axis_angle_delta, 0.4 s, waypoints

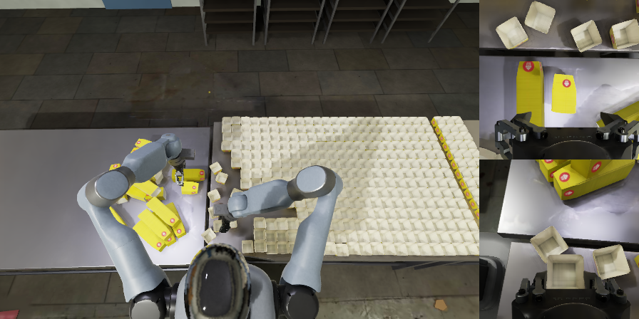R 326 51 98, -3 34 -94, 100 8 0, 54. L 558 233 171, 0 1 -100, -100 -1 0, 103. Camera -5 -44 1328, 50 -1 -87, -2 -100 0

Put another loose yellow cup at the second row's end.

right position: -1.9 -10.5 -0.8; rotation: 0.17 -0.04 -0.99 2.5; gripper: 5.1
left position: 0.0 0.0 0.0; rotation: 0.00 -0.99 0.11 0.1; gripper: 10.3
